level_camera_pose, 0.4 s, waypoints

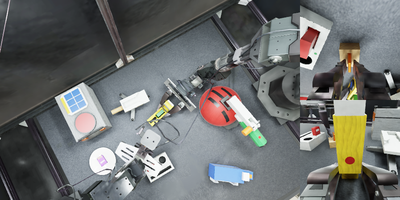R 42 732 78, -74 15 -66, -66 -1 75, 29. L -24 714 -51, 17 94 30, -86 -1 51, 9. Camera 753, 0 99 17, 100 0 0
R510683270426515434434499575029 L494678237517594530414499551009

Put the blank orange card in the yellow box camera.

R510683269426515434433499575000 L497668240520593530416500555000
